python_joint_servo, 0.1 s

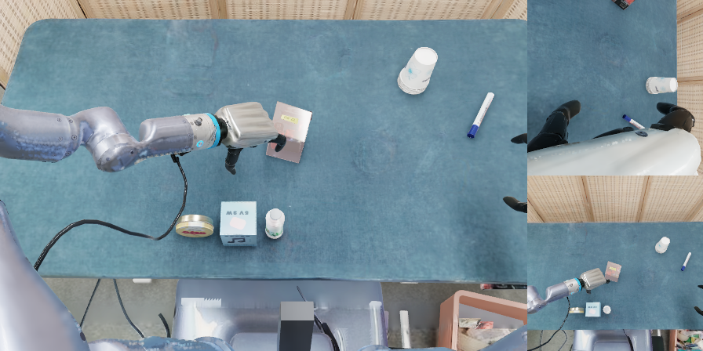R joints 5 -66 1 -97 -90 92 -7, 323 -374 238, 51 40 -76, 82 3 57, 91, tips -2 79 136, -9 154 141, -21 78 98, -34 85 78, -49 82 68. L joints -66 -69 -11 -93 83 18 11, 382 66 145, -16 -4 -99, 52 -85 -5, 89, tips -11 74 138, -1 150 142, 12 81 93, 28 85 80, 45 83 72. Camera 24 35 876, 40 1 -91, 3 -100 0
right.servo_j([0.087, -1.144, 0.018, -1.695, -1.567, 1.612, -0.117])
right.gripper.move(0.091)
right.move_thumb(-0.002, 0.079, 0.136)
right.move_index(-0.009, 0.154, 0.141)
right.move_middle(-0.021, 0.078, 0.098)
right.move_ring(-0.034, 0.085, 0.078)
right.move_little(-0.049, 0.082, 0.068)
left.servo_j([-1.144, -1.206, -0.200, -1.632, 1.450, 0.323, 0.189])
left.gripper.move(0.089)
left.move_thumb(-0.011, 0.074, 0.138)
left.move_index(-0.001, 0.150, 0.142)
left.move_middle(0.012, 0.081, 0.093)
left.move_ring(0.028, 0.085, 0.080)
left.move_little(0.045, 0.083, 0.072)

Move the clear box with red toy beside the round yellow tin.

right.gripper.move(0.096)
right.move_thumb(-0.002, 0.080, 0.135)
left.servo_j([-1.289, -1.220, -0.090, -1.695, 0.879, 0.439, 0.528])
left.gripper.move(0.096)
left.move_thumb(-0.011, 0.075, 0.138)
